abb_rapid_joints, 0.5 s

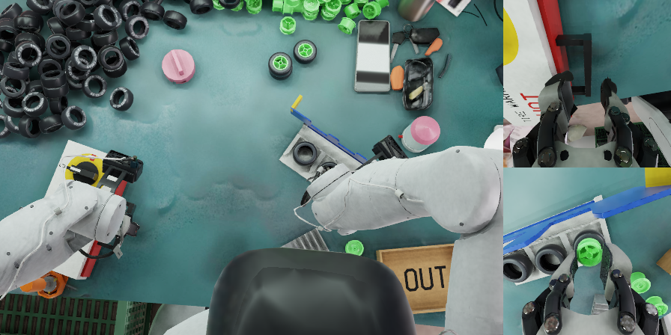R joints 20 -90 -67 -101 148 14 -39, 352 -171 50, 22 -27 -94, -77 -64 0, 30. L joints 61 -22 -32 -120 24 32 -68, 247 293 84, 0 0 -100, -27 -96 0, 33. Camera 167 31 1299, 17 1 -99, 7 -100 0
T_ROB_R: MoveAbsJ [19.9,-90.1,-67.2,-100.8,147.7,13.9,-39.4], vmax, fine, tool0;
T_ROB_R: g_MoveTo 30.3;
T_ROB_L: MoveAbsJ [60.9,-22.2,-32.2,-119.8,23.6,31.5,-67.7], vmax, fine, tool0;
T_ROB_L: g_MoveTo 33.0;

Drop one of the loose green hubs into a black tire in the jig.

T_ROB_R: MoveAbsJ [19.2,-90.2,-67.4,-100.4,147.3,13.6,-39.2], vmax, fine, tool0;
T_ROB_R: g_MoveTo 47.5;
T_ROB_L: g_MoveTo 34.4;
